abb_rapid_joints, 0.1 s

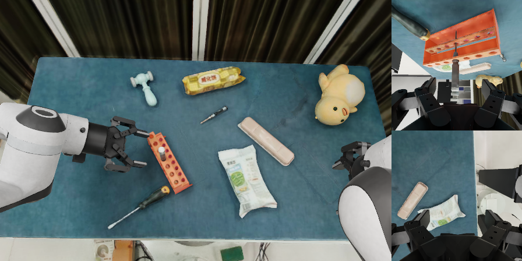R joints 0 -40 0 -153 1 113 45, 333 -244 308, -1 1 -100, -100 0 1, 85. L joints 64 11 -47 -144 -58 119 -77, 423 191 146, 7 -84 -53, 100 7 2, 71. Camera 191 56 886, 38 0 -93, 10 -99 4
T_ROB_R: MoveAbsJ [0.2,-39.8,0.5,-152.8,1.0,112.5,45.0], vmax, fine, tool0;
T_ROB_R: g_MoveTo 85.0;
T_ROB_L: MoveAbsJ [64.3,11.4,-47.4,-144.4,-57.8,118.9,-77.3], vmax, fine, tool0;
T_ROB_L: g_MoveTo 70.7;

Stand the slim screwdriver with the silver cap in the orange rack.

T_ROB_L: MoveAbsJ [67.5,5.4,-45.6,-143.1,-53.8,111.1,-80.0], vmax, fine, tool0;
T_ROB_L: g_MoveTo 84.9;
